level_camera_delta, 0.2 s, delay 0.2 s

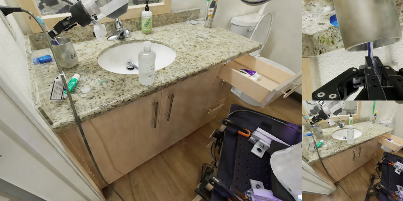R -371 229 584, -86 47 -20, 11 -21 -97, 10. Camera 366, 2 71 71, 100 -3 0

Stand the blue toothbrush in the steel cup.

R504508501500503501490
